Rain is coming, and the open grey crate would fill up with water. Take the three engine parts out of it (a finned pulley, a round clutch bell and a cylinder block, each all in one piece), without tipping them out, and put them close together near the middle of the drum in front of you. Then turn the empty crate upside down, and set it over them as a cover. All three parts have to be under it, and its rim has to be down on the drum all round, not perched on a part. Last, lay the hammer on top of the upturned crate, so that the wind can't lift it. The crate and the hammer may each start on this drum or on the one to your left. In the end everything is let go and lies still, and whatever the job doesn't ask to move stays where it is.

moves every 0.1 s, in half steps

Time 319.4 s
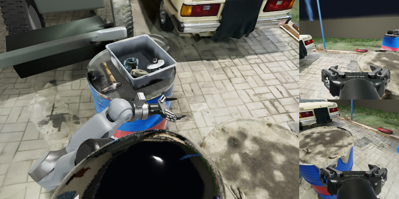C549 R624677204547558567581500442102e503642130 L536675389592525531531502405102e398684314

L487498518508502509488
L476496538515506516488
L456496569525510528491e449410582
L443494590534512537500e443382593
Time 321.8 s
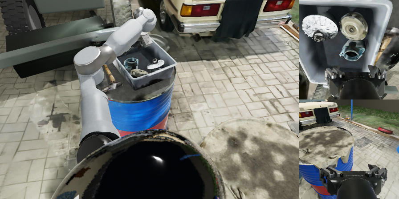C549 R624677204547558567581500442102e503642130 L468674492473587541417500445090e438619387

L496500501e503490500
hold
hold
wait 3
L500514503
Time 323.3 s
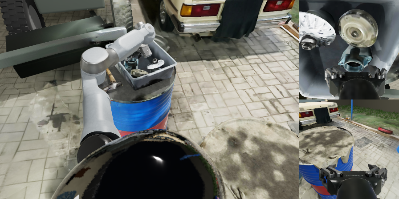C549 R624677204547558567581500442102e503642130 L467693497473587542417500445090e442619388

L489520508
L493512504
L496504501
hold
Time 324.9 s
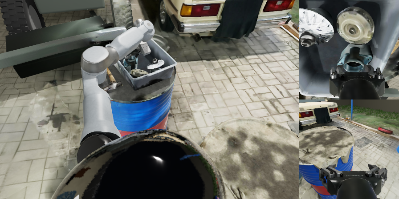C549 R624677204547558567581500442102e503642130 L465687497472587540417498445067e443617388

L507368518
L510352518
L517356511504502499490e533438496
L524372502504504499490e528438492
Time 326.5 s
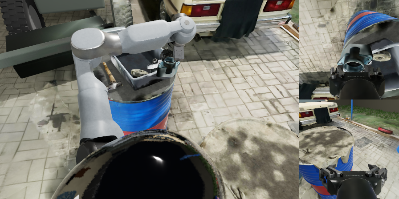C549 R624677204547558567581500442102e503642130 L525661451498588548400499498067e443593382

L618502409503532497490e545440483
L616500410506532497490e551434480
L606500411506532500490
L609506408503532500490
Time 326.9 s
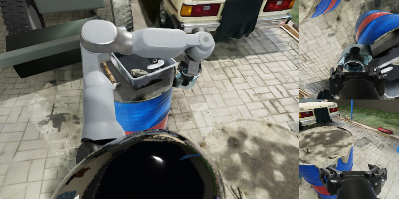C549 R624677204547558567581500442102e503642130 L545665434508587548402499518067e452585380

L612506406503530497490
L614504404504530496490
L611506404503532497490e571468480
L609508403501532496490e574470478
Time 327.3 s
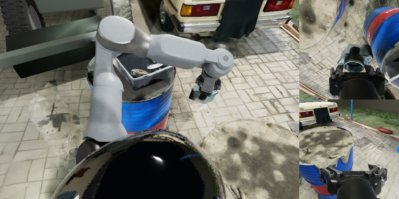C549 R624677204547558567581500442102e503642130 L569670411519588544409499542067e468579378

L608508404503530497490
L606510403503528497490
L609508400501530496490
L609506403503530494490
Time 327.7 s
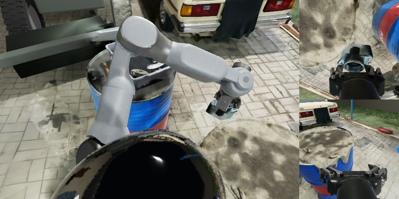C549 R624677204547558567581500442102e503642130 L588676390528588539420499561067e484577373

L606506403503530494490
L606506400503530494490
L608506401503528494490
L609508400501528496490
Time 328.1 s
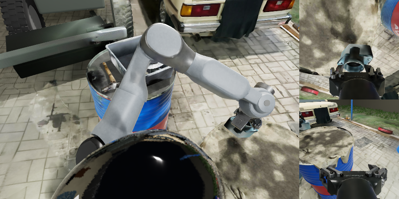C549 R624677204547558567581500442102e503642130 L605681371535588533433499574067e499578368

L609508400500530494490
L608506401501528493490
L608504401501528493490
L611504399500528494490e575546465
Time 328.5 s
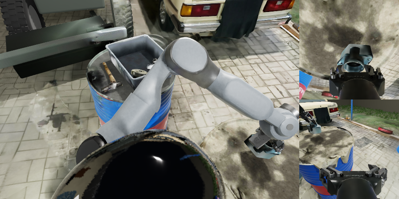C549 R624677204547558567581500442102e503642130 L626688346542588523454499589067e517584358

L602504410500524494490e567554471
L594504421500522494490
L569514448500516494490
L551522469501508493490
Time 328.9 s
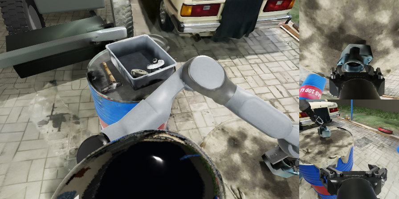C549 R624677204547558567581500442102e503642130 L640695331545588516468499595067e528594353

L528520494e516548510
L520512500e506548520
L517504500
L517500500
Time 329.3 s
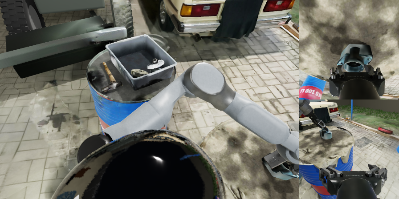C549 R624677204547558567581500442102e503642130 L642700330546587517468499595067e530601354

L511498500
L508496500e499514507
L507496499e499514507
L504496499
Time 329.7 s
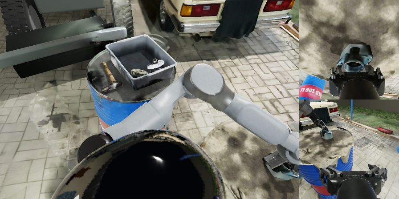C549 R624677204547558567581500442102e503642130 L643700330547587517468499595067e531603355

L504496499
L506496500
L504496499
L504496499
L503496500
L503498500
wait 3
L501498499500500500523
L501498499500500500523
